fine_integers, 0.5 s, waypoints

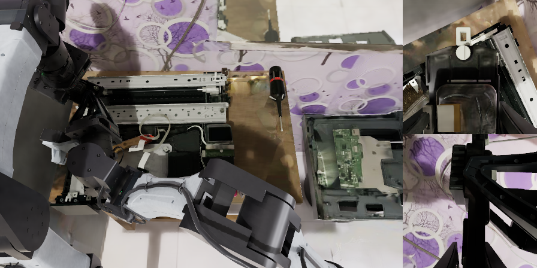R 343 231 221, 97 23 7, -11 18 98, 21. L 374 283 228, 28 21 -94, 89 -43 17, 52. Camera -6 -5 732, 47 2 -88, 1 -100 -2
34257,23146,22082,8837,13874,12650,2085,37410,28283,22802,-25698,-16682,-5536,5225

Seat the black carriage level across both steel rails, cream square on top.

34345,23076,22115,8854,13851,12653,4338,37359,28167,22903,-25742,-16710,-5513,2937
